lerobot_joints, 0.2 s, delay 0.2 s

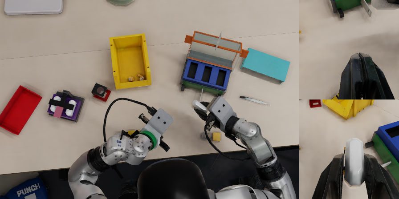R joints 0 -49 -15 -37 40 45 29, 265 -151 101, 67 58 -47, 66 -75 0, 22. L joints -52 30 -37 -33 -95 67 53, 241 -45 91, 47 -60 -65, -78 -62 0, 0. Camera 92 33 930, 26 -5 -96, -18 -98 0
{"right_j1.pos": -0.1, "right_j2.pos": -48.9, "right_j3.pos": -14.5, "right_j4.pos": -36.6, "right_j5.pos": 40.3, "right_j6.pos": 44.8, "right_j7.pos": 29.2, "right_grip.pos": 27, "left_j1.pos": -52.1, "left_j2.pos": 30.5, "left_j3.pos": -36.9, "left_j4.pos": -33.0, "left_j5.pos": -94.6, "left_j6.pos": 66.5, "left_j7.pos": 53.3, "left_grip.pos": 0}

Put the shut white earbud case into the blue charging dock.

{"right_j1.pos": -10.8, "right_j2.pos": -45.7, "right_j3.pos": -27.2, "right_j4.pos": -38.7, "right_j5.pos": 54.7, "right_j6.pos": 68.0, "right_j7.pos": 7.7, "right_grip.pos": 0, "left_j1.pos": -52.1, "left_j2.pos": 30.5, "left_j3.pos": -36.9, "left_j4.pos": -33.0, "left_j5.pos": -94.6, "left_j6.pos": 66.5, "left_j7.pos": 53.3, "left_grip.pos": 0}
